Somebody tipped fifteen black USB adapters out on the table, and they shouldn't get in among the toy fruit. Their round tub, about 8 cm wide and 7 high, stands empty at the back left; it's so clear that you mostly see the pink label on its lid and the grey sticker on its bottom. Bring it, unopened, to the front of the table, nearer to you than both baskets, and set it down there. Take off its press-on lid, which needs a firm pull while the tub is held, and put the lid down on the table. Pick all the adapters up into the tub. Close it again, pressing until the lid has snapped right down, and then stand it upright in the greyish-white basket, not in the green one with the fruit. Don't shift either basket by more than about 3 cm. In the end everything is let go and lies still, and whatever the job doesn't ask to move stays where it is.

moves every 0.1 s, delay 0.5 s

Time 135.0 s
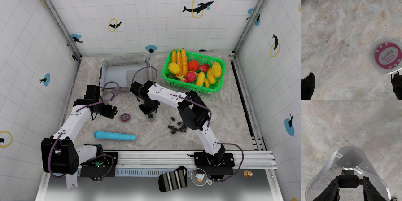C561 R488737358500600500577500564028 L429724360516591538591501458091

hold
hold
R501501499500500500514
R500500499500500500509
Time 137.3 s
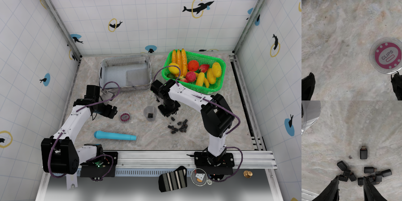C561 R518730350506600494585498552028 L429724360516591538591501458091

R500499508503499503500
R502499505
R504499504
R504499503
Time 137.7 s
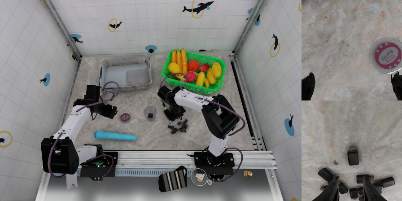C561 R522740349503600496587499550028 L429724360516591538591501458091

R504498502
R502497502
R501497501
R500497501
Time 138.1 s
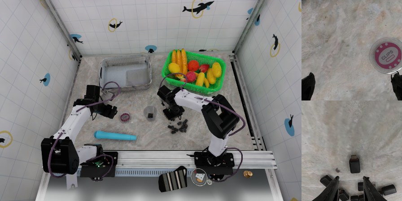C561 R521741351501600499587500550028 L429724360516591538591501458091

R499497500
R499497501
R499497501
R500498500
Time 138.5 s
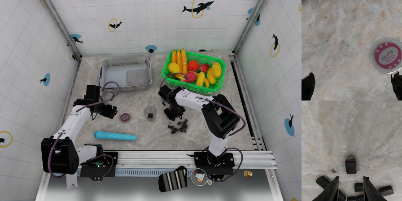C561 R522741352501600499586500551028 L429724360516591538591501458091

R500499500
hold
hold
hold
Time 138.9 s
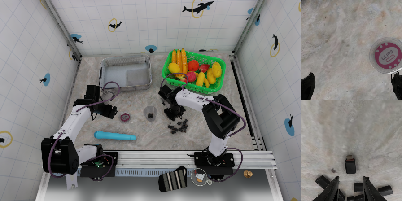C561 R522741352501600499586500551028 L429724360516591538591501458091

R499508501500495500500
R498515501500489500500
R499517501499490499500
R499516501499493499500
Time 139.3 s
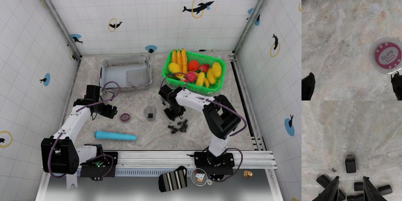C561 R522740352500600500586500551028 L429724360516591538591501458091

R499515501499496499500
R500517499498498498500
R501518498497498498500
R501518498497499498500
R501516498497499498500
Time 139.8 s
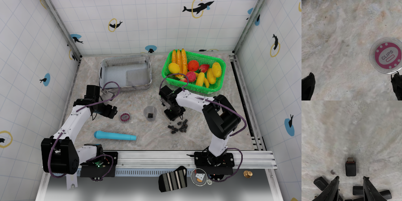C561 R522742352499600501583500556028 L429724360516591538591501458091

R501514499497499497500
R501512499497499497500
R501511498497499497500
R501510499498499498500
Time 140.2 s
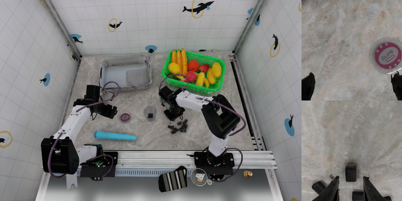C561 R522744353499600502581500558028 L429724360516591538591501458091

R501509499
R500508499
R500505499
R500502499
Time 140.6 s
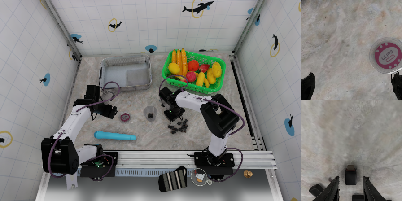C561 R522745352499600501581500558028 L429724360516591538591501458091

hold
hold
hold
R500500499500500500478
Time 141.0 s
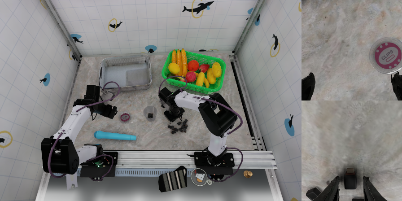C561 R522747352500600499581500559028 L429724360516591538591501458091

R500500500500500500478
R500500500500500500490
R500500500500500500493
R500500500500500500493
R500500500500500500493
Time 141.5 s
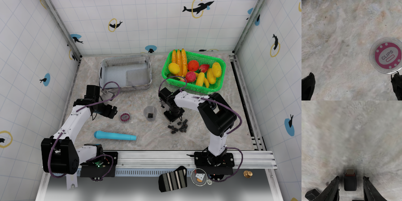C561 R522747352500600499581500559022 L429724360516591538591501458091

R500480500
R500461500
R495436500500488500490
R490416501500475501490
R470426501500465500490
R453447496498459498490
R439476491496456495490
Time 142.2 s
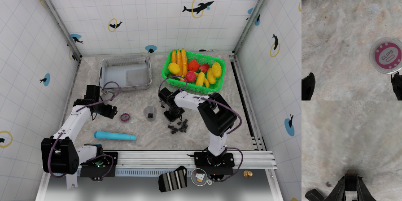C561 R522747352501600499581500559014 L429724360516591538591501458091

R435498492494457492490
R450516494495458492490
R463522495496458494490
R485529493497470495490
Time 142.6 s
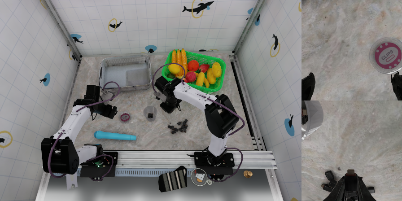C561 R513726358496600505567499574014 L429724360516591538591501458091

R495533495498481497490
R498529496499490499490
R497528498500495500490
R495518500501497501490
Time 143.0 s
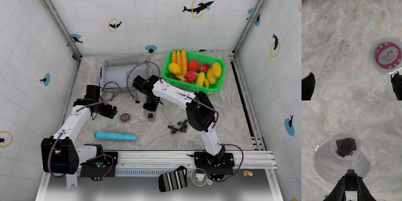C561 R491727359497600502529499596013 L429724360516591538591501458091

R494510500
R495505499
R496504498
R498504497
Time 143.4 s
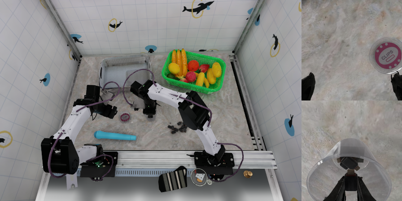C561 R490736357501600499510501599014 L429724360516591538591501458091

R498504497
R499504497
R499503497
R500502498
